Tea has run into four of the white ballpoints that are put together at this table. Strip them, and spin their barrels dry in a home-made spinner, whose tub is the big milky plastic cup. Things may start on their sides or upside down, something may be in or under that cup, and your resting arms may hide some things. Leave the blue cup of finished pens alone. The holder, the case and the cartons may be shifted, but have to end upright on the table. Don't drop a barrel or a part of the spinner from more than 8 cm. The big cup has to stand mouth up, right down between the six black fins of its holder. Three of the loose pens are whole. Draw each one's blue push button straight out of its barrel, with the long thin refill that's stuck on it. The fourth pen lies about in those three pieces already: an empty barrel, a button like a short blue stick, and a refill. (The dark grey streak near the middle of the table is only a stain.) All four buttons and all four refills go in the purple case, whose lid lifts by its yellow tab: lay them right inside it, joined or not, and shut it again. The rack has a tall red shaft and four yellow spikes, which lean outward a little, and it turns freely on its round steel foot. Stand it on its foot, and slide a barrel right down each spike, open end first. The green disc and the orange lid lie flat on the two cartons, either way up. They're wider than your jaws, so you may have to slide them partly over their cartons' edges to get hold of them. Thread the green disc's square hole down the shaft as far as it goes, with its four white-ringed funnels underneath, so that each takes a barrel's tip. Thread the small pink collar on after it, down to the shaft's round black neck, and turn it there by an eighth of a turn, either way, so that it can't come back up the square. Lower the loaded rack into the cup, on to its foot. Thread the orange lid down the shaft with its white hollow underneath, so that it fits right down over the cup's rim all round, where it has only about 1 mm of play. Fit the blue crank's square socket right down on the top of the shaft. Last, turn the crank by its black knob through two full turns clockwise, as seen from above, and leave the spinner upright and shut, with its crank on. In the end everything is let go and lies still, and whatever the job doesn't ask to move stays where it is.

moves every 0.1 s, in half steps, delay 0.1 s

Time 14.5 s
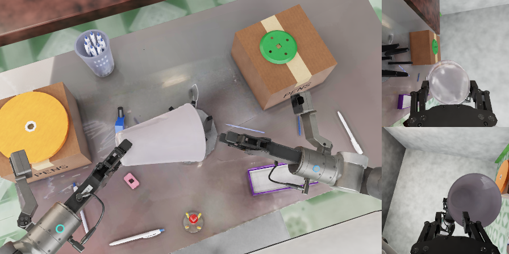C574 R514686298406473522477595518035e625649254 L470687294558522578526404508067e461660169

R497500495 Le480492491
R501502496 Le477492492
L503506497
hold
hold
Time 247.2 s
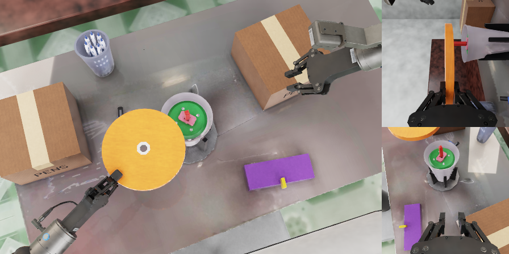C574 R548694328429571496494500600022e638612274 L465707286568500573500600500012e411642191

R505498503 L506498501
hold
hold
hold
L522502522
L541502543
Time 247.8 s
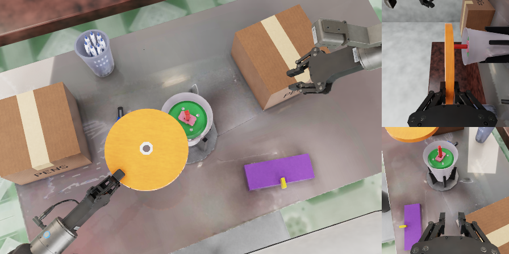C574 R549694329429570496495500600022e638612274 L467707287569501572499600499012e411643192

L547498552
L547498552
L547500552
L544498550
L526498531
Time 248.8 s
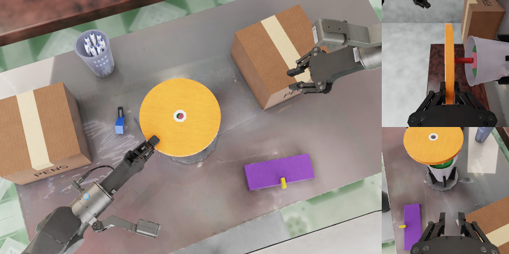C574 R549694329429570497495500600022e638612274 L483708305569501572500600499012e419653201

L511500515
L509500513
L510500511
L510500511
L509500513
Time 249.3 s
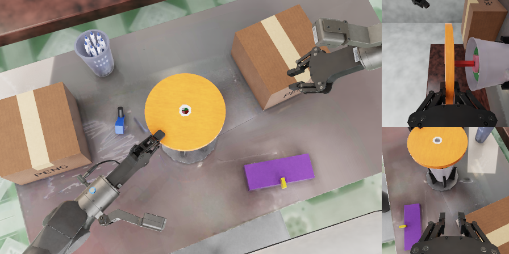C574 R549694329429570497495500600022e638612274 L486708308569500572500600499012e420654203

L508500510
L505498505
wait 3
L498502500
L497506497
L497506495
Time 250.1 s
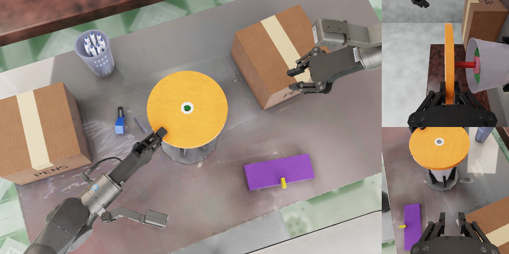C574 R549694329429570497495500600022e638612274 L487709309569500572500600500012e421655204

L500508498
L500512498
L500514500
L500510500
L502504500
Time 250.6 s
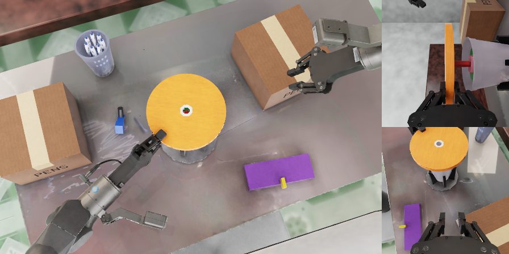C574 R549694329429570497495500600022e638612274 L486711308569500572500600500012e422656205

hold
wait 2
L500516500502500499490
L500528500
L500534502500500498490
L498526501
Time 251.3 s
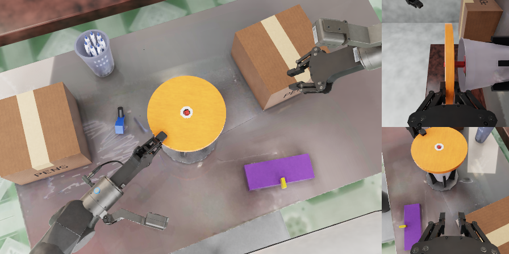C574 R549694329429570497495500600022e638612274 L486715308569499572501600501012e425658207

L498522501
L500518500499500498490
L500514502
L500508500
L498508500
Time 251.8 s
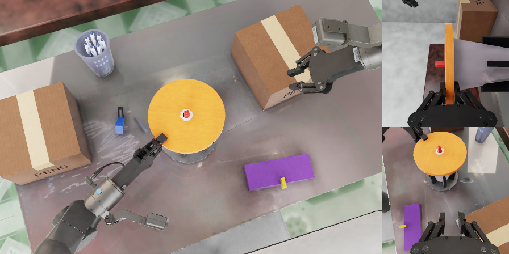C574 R549694329429570497495500600022e638612274 L486719308569498572502600501012e428660210

L500510500
L500514500
L500510502
L500504502
L500500500
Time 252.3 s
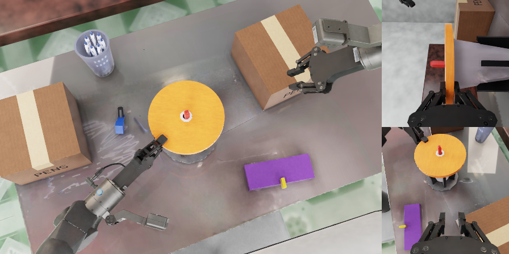C574 R549694329429570497495500600022e638612274 L486721308569498572502600501012e429661211

hold
hold
hold
L500500500500500500522
L498500500500500500522
L498500500500500500519
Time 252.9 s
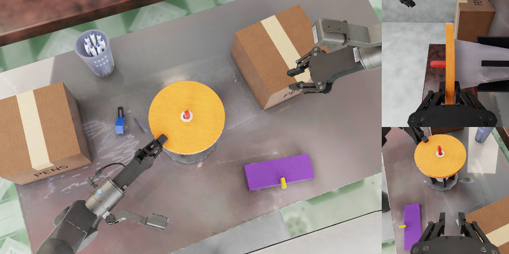C574 R549694329429570497495500600022e638612274 L486721308569498572502600501021e429661211

L498500500500500500505
hold
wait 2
L478502478
L456504459499496498500
L455508456496496499500
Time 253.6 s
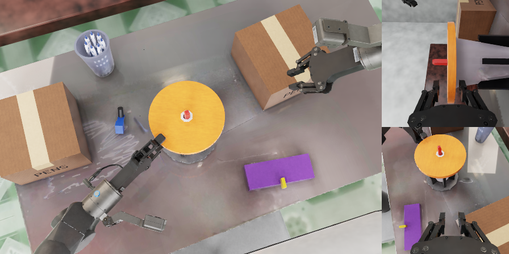C574 R549694329429570497495500600022e638612274 L483721306569497572503600501033e429660210

L469508476490486491500
L472508495483478484500
L480514497479476483500
L481516504479474483500
L486516507479474483500
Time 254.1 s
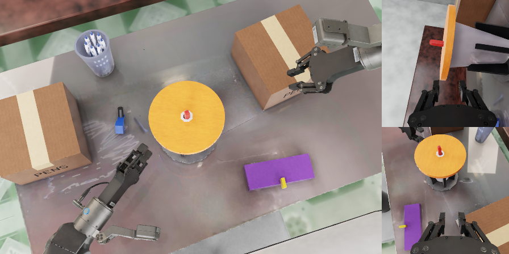C574 R549694329429570497495500600022e638612274 L475724303556501583514599490033e427659202

L489518510477474482500
L491516510479474483500
L493516511479476483500
L493518513478476480500
L490516514480474481500
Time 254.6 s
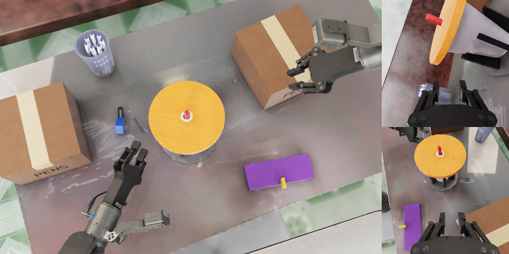C574 R549694329429570497495500600022e638612274 L471729306537511592532592476033e430660195

L490518514479474483500
L490518514478476480500
L490516514478476480500
L489516514480476481500
L490516514480478481500
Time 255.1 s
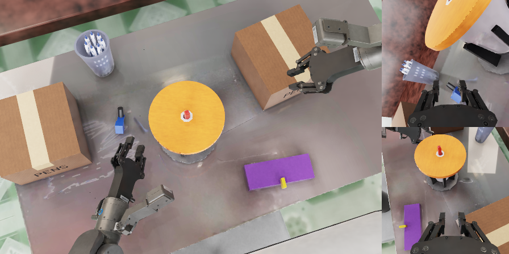C574 R549694329429570497495500600022e638612274 L468733309520524595551580469033e434661192

L489518514478478480500
L486516515478476480500e527510490
L488514516478476480500e529512492
L487514513478476478500
L487514513480478479500
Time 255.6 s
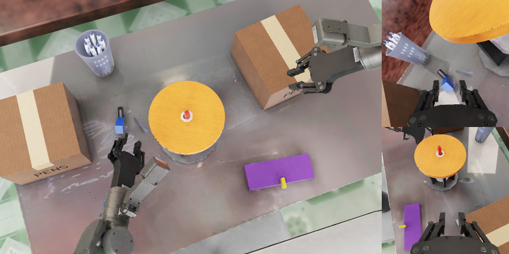C574 R549694329429570497495500600022e638612274 L464739312505542591572561467033e440664190

L487514513478478478500
L487514513478478478500
L484510517480478479500
L484510515478480478500
L484508515478480478500
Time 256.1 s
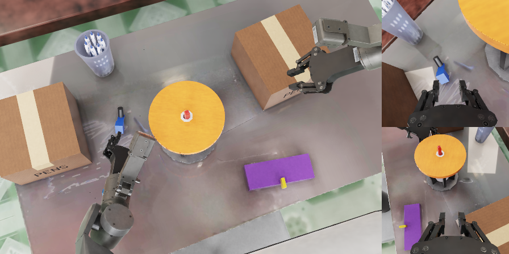C574 R549694329429570497495500600022e638612274 L460744315498559580587540473033e445666192

L484506517478480478500
L486508517478480478500
L486506517480480479500
L491502512489486487500
L491502510491488487500
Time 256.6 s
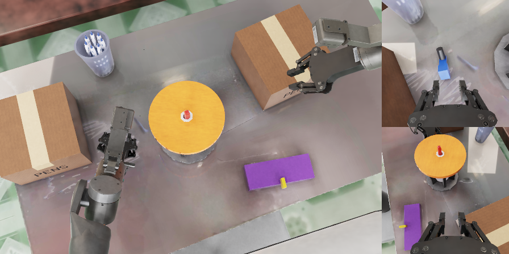C574 R549694329429570497495500600022e638612274 L456746317497574568597519483033e448668198

L494508507485488484500
L491506510485488486500
L493504511489488487500
L496504509489488487500
L496506509487488487500
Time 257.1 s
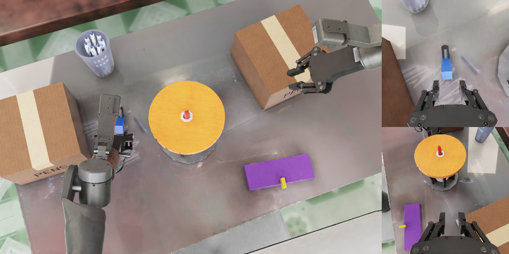C574 R549694329429570497495500600022e638612274 L454748319500581558599507491033e450669203

L497502512491492487500
L500500508496496493500
hold
L504502501
hold
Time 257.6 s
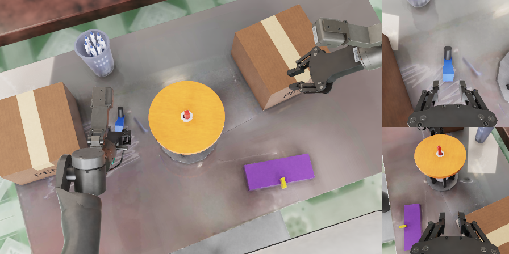C574 R549694329429570497495500600022e638612274 L454749320502584554600500496033e451669208

hold
hold
hold
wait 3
L500514508
L501524515
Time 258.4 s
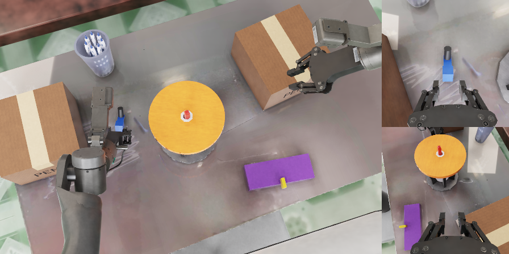C574 R549694329429570497495500600022e638612274 L454750320502584554600500496033e451669208

L502526517
L501522515
L502518511
L500514508
L502510509
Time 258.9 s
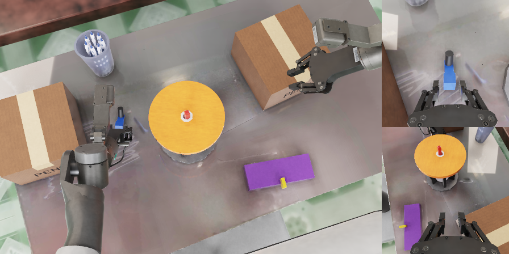C574 R549694329429570497495500600022e638612274 L454755324502584554600500496033e452669213

L500510508
L502510507
L502510507
L502508507498502500500
L501504504
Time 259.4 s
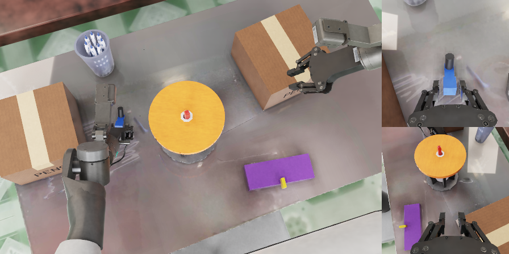C574 R549694329429570497495500600022e638612274 L454758325503585553600499496033e452669216

hold
hold
hold
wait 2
L500500500500500500466
L500500500500500500466
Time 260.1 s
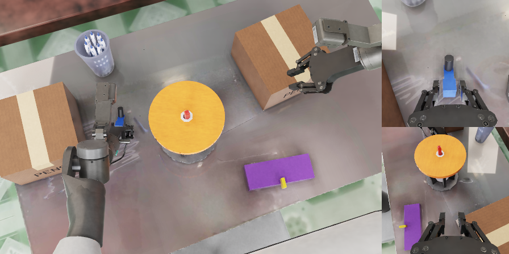C574 R549694329429570497495500600022e638612274 L454758326503585553600499495027e452669217

L500500500500500500478
L500500500500500500481
L500500500500500500481
L500500500500500500481
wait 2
L502460500502502500490
L501420502502504499490
L507412512510516492490
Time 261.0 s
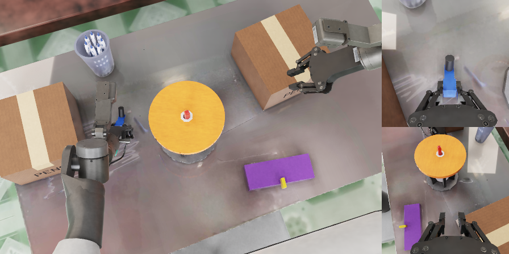C574 R549694329429570497495500600022e638612274 L454756325503585552600499495020e452669216

L513428515517526490490
L514438511517530490490
L518438510515530487490
L516432512517530490490
L514430511517530490490
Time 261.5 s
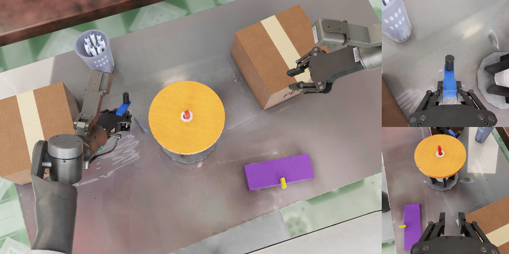C574 R549694329429570497495500600022e638612274 L459736328526576559595491471020e440666211

L519430509517532490490
L517430508517532490490
L526432504517530490490
L528434503517530490490
L542442496515532489490
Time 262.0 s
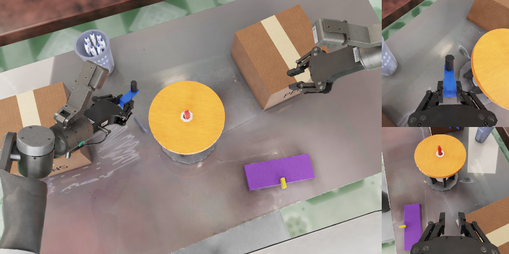C574 R549694329429570497495500600022e638612274 L466719329550564559582487444019e430661212

L547450495514532491490
L558458491514530491490
L560462490516530492490
L539480493510518494490
L541482493510518494490
